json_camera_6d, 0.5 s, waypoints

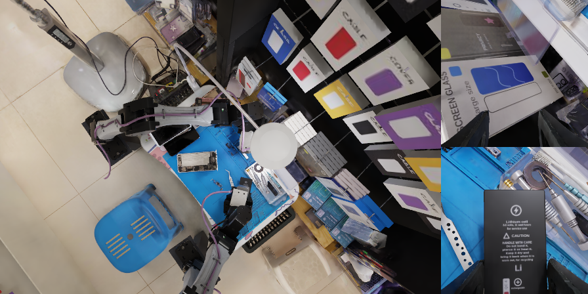R 87 182 1131, 32 -54 78, 95 20 -25, 47. L 164 -47 1083, 70 34 63, -66 -5 75, 37. Camera 1195, 0 -5 -100
{"right": {"position": [0.087, 0.182, 1.131], "rotation": [0.020, -0.817, -0.577, 0.948, 0.200, -0.249], "gripper": 0.047}, "left": {"position": [0.164, -0.047, 1.083], "rotation": [-0.285, 0.940, -0.187, -0.658, -0.051, 0.752], "gripper": 0.037}}

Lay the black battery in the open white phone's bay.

{"right": {"position": [-0.027, 0.177, 1.125], "rotation": [0.559, -0.626, -0.544, 0.674, 0.725, -0.142], "gripper": 0.041}, "left": {"position": [0.032, -0.053, 1.033], "rotation": [-0.163, 0.907, -0.389, -0.908, 0.017, 0.420], "gripper": 0.038}}
